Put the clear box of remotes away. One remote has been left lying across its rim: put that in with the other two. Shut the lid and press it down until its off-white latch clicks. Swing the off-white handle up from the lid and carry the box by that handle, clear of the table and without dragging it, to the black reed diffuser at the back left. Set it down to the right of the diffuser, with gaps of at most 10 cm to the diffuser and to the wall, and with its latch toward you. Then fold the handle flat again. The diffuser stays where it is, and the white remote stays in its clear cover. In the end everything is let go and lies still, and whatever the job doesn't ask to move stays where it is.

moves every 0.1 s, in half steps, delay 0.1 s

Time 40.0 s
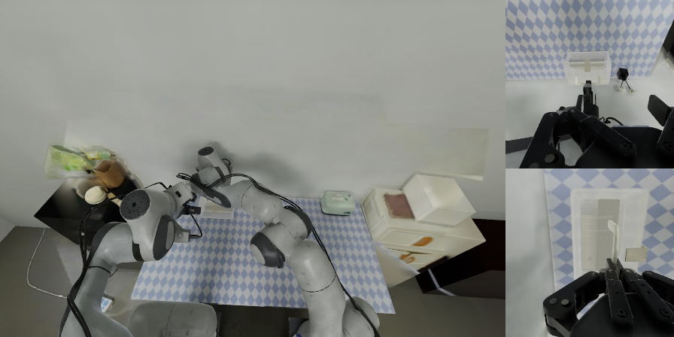C547 R446739412500600500495500400006e521656319 L431680356504588548400500508088e435638205

R500506496500500500519
R500504496500500500517
R501494502501502502508
R503482510
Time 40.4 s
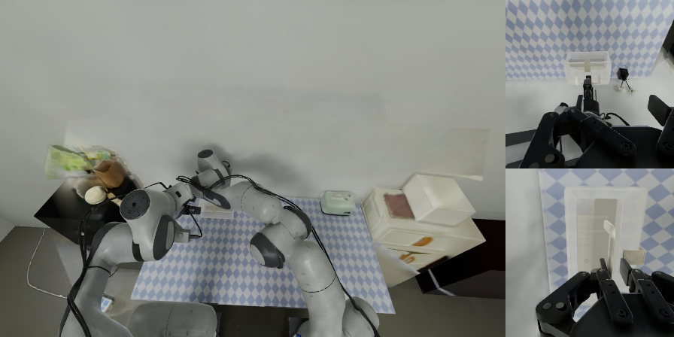C547 R446743410501600499496499400024e521655318 L431680356504588548400500508088e435638205

R504480512
R504482507
R502490504
R501496502
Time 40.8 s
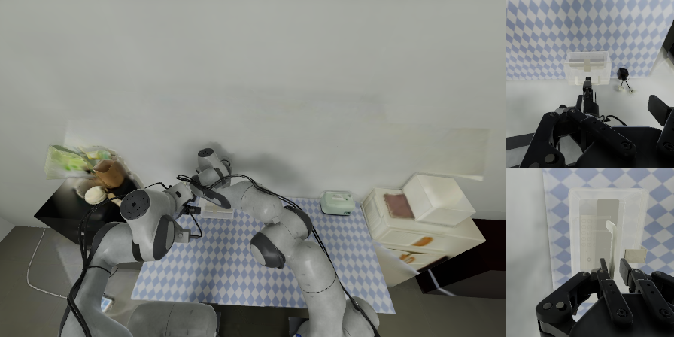C547 R447740411501600501496501400024e521655318 L431680356504588548400500508088e435638205

hold
R499504498
R526496498
R555490497
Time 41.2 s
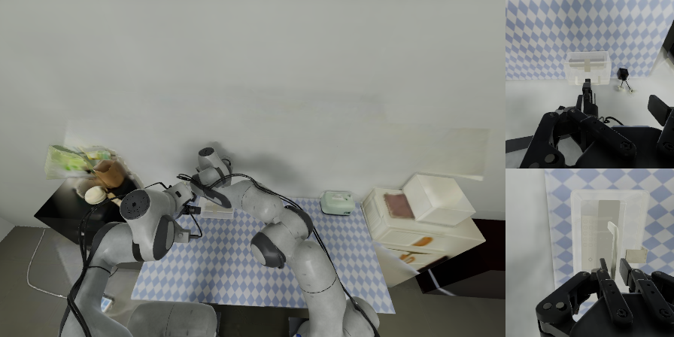C547 R447740412500600501495501400024e522654318 L431680356504588548400500508088e435638205

R553488498
R563484495500498500500
R565484492503496501500
R550488502509496500500
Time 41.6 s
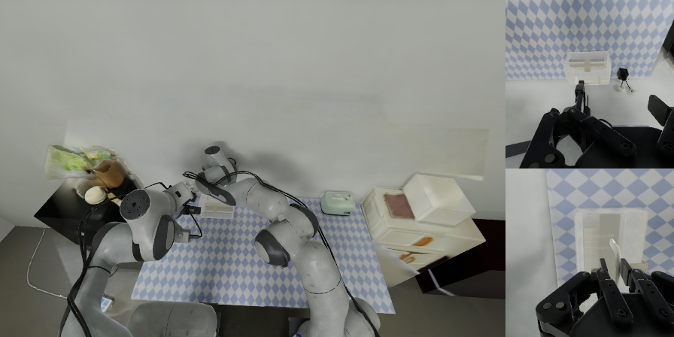C547 R455739413501600500493500400024e525650318 L431680356504588548400500508088e435638205

R536490513515496499500
R518492522524496499500
R505496529530494496500
R503502532533494495500
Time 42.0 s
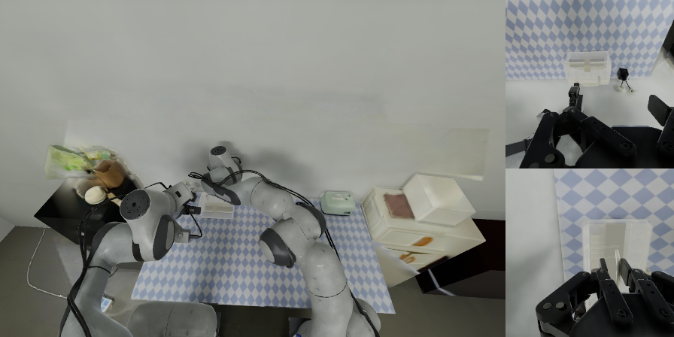C547 R459737415499600506493506400024e528645316 L431680356504588548400500508088e435638205

R498508532534496492500
R499512530532498493500
R502516526529498495500
R503518523524498495500
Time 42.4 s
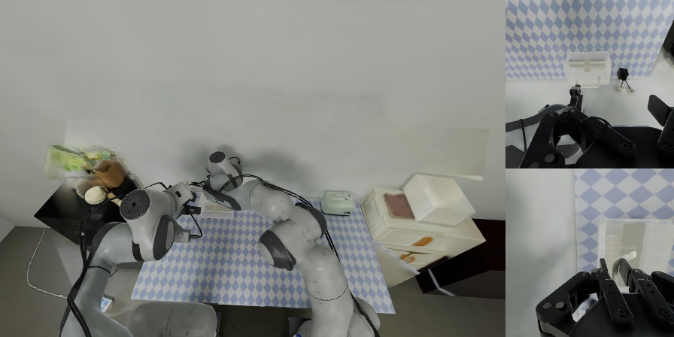C547 R459739420499598520494520402024e527643314 L431680356504588548400500508088e435638205

R505516518521498494500
R504508512517498494500
R500508509512498494500
R496508506509498495500
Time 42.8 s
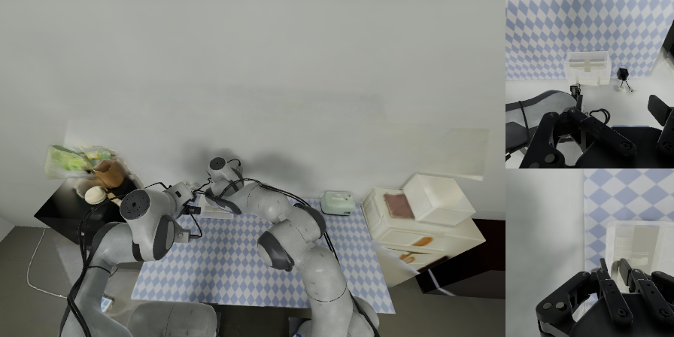C547 R460743423500596527494527404024e526643313 L431680356504588548400500508088e435638205

R496506506507498496500
R496508509507498496500
R496512509507498496500
R496514509507498496500
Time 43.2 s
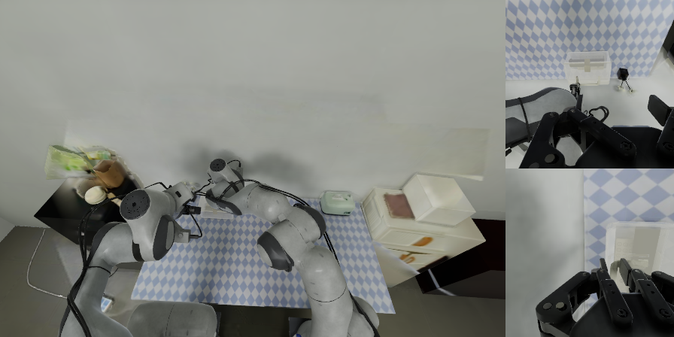C547 R460744423500596528494528404024e526643313 L431680356504588548400500508088e435638205

R494514510507498496500
R491512509506498495500
R491508509506498495500
R489506510507498496500
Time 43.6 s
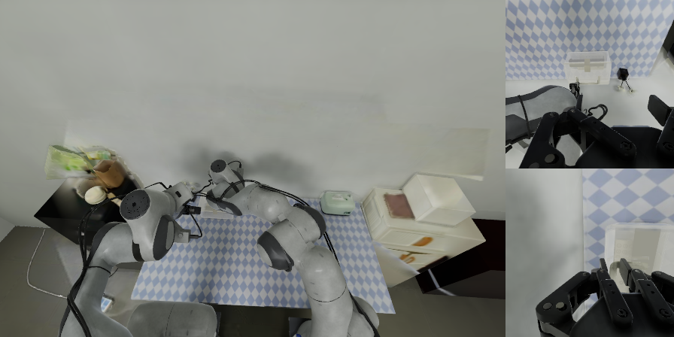C547 R460745423500596528494528404024e526644313 L431680356504588548400500508088e435638205

R489506510507498496500
R489506510507498496500
R491506509504498496500
R493506508
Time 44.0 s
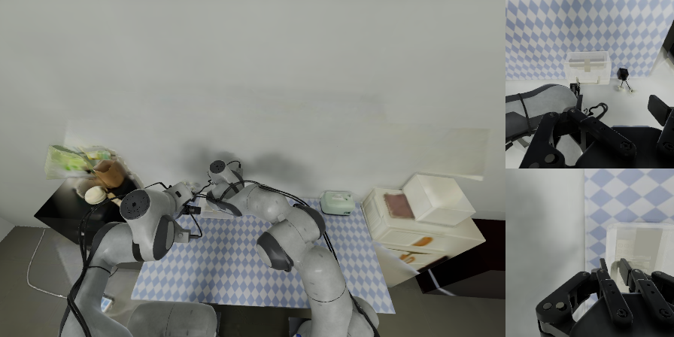C547 R460745423501595530495530405024e526644313 L431680356504588548400500508088e435638205

R495506507
R495506507
R496506506
R498506505
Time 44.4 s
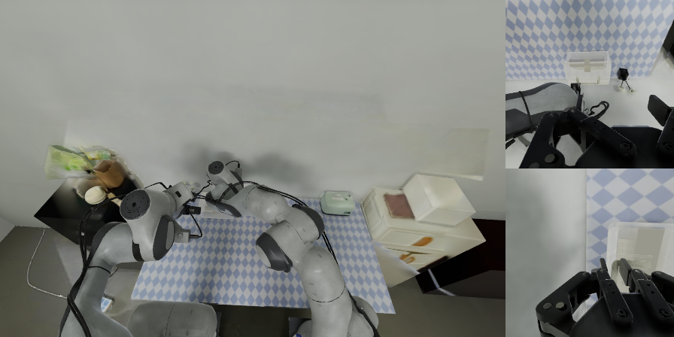C547 R459745423502595531496531405024e525644313 L431680356504588548400500508088e435638205

R499506503
R501506502
R502506499
R502506499
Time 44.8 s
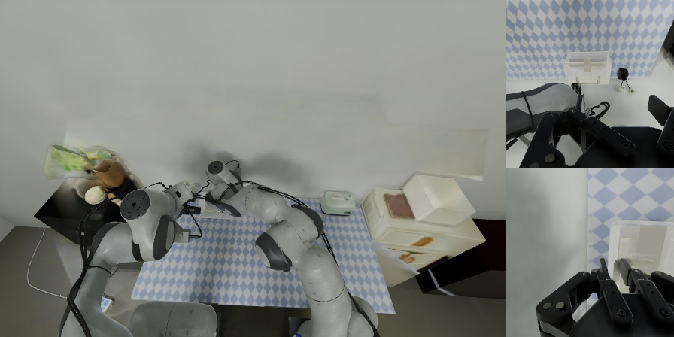C547 R459745424502595531495531405024e525645313 L431680356504588548400500508088e435638205

R504506498
R504506498
R503506496
R503506496
R506468490
R510428484
R518394455499500498540
R526362427500500500540
R526380427498500501540
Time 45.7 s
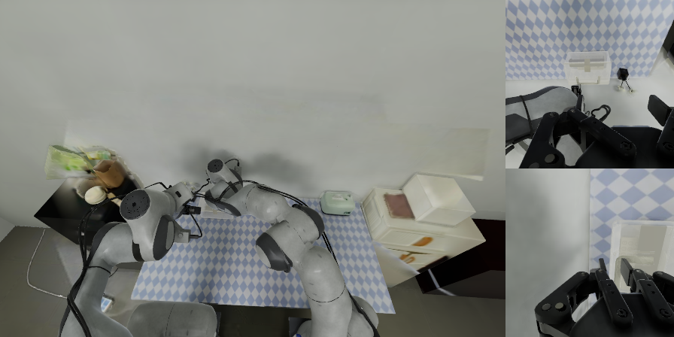C547 R459740424502595532495532405032e526643312 L431680356504588548400500508088e435638205

R538378398497500499540
R547382380496500497540
R543410395496500497532
R538434416497500499522
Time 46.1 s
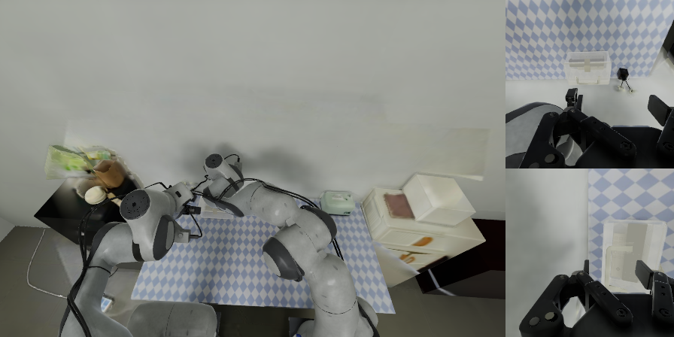C547 R460725416501595532495532405071e529633305 L431680356504588548400500508088e435638205

R533458441497500499512
R528476459
R522482469
R520480472
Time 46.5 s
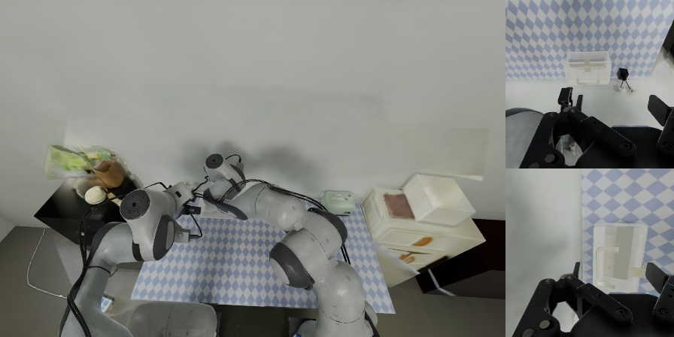C547 R462721410502595531495531405088e533628299 L431680356504588548400500508088e435638205

R515478477
R513478482
R507484487
R504492494
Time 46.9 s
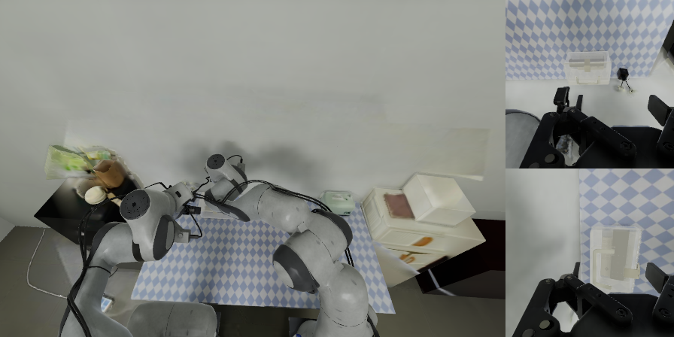C547 R464719408502595531495531405088e534626297 L431680356504588548400500508088e435638205

hold
R497506504
R496506506
R497506508
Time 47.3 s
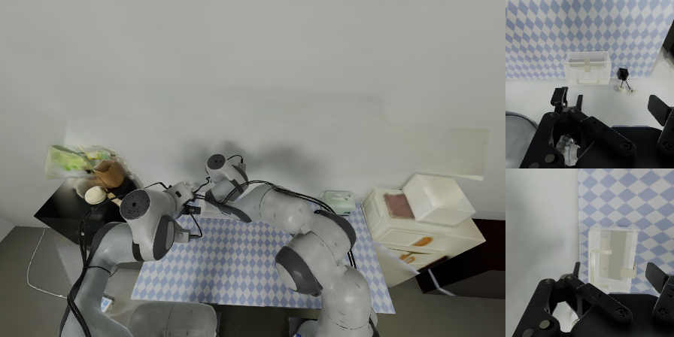C547 R465718406502595531495531405088e535625296 L431680356504588548400500508088e435638205

R497504508
R496504509
R495504507
R495502507
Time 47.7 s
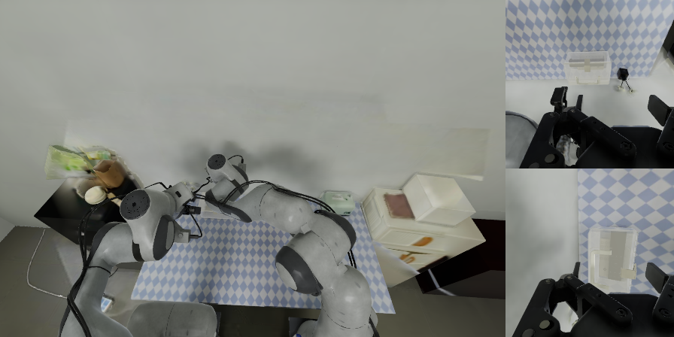C547 R465718406502595531495531405088e535625296 L431680356504588548400500508088e435638205

R495500507
R495498507
R495498507
R496498506
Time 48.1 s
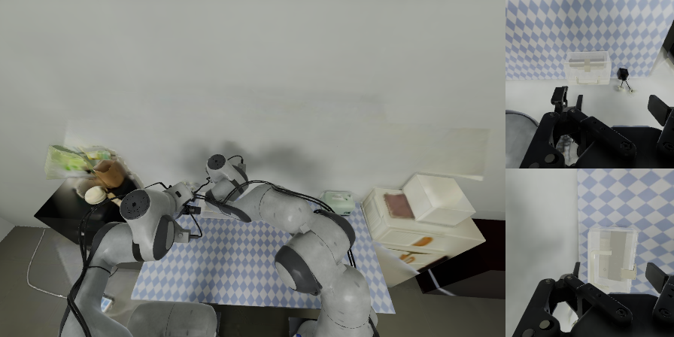C547 R465719407502595531495531405088e535625296 L431680356504588548400500508088e435638205

R497498504
hold
hold
hold
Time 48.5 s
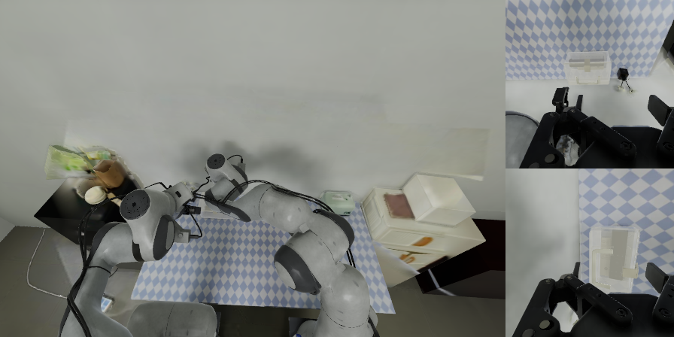C547 R464718407502595531495531405088e535625297 L431680356504588548400500508088e435638205

hold
hold
hold
hold
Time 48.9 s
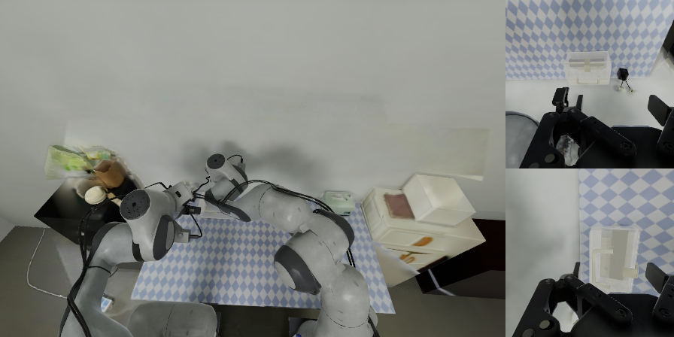C547 R464718407502595531495531405088e535625297 L431680356504588548400500508088e435638205

hold
hold
hold
hold
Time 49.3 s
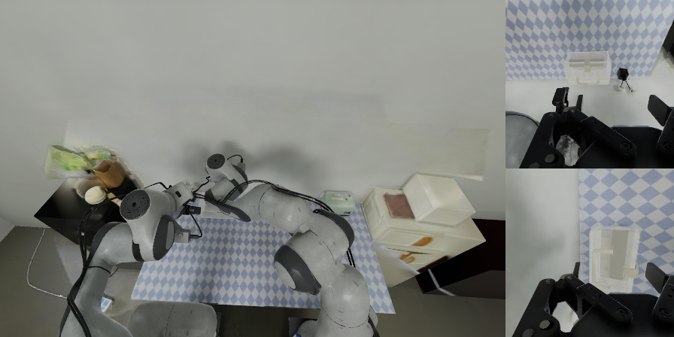C547 R464718407502595531495531405088e535625297 L431680356504588548400500508088e435638205

hold
hold
hold
hold
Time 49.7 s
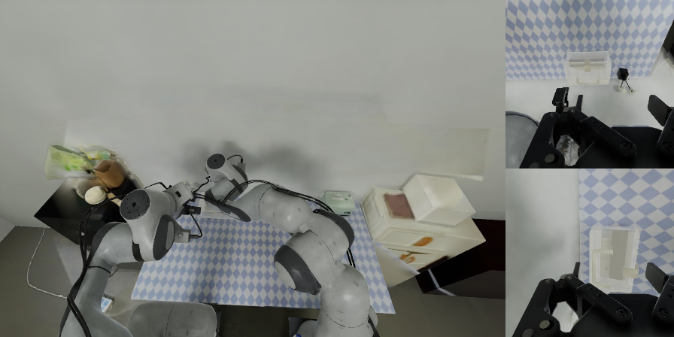C547 R464718407502595531495531405088e535625297 L431680356504588548400500508088e435638205

done
